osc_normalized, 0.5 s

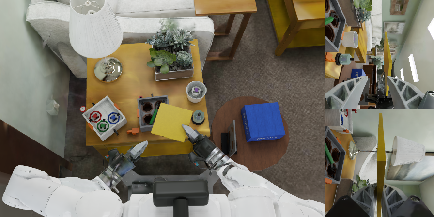R 360 -66 228, 76 65 -1, 1 0 100, 6. L 291 102 204, 68 -73 0, 0 0 100, 30. Camera -11 26 1423, 35 0 -94, -4 -100 -1

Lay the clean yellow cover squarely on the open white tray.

[0.025, 0.276, -0.049, 0.000, -0.002, 0.193, 1.00, 0.002, -0.004, 0.007, 0.006, -0.004, -0.001, 0.45]
